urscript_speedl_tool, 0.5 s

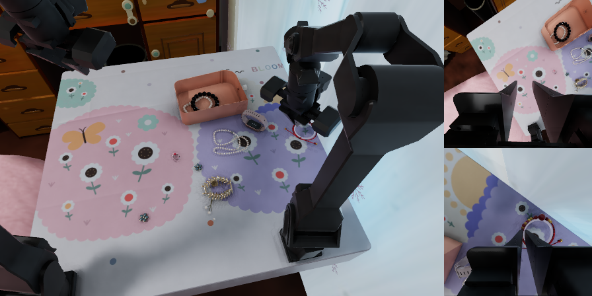R 184 519 428, 16 98 11, 71 -4 -71, 3. L -266 330 401, 2 98 20, 95 5 -31, 26. Camera 563, 0 83 56, 100 0 0

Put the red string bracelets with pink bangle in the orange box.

speedl(in_tool([-0.006, -0.060, -0.140, 0.12, 0.02, -0.66]), a=5) # right
rq_move(255) # right
speedl(in_tool([0.000, 0.000, 0.000, 0.00, 0.00, 0.00]), a=5) # left
rq_move(173) # left
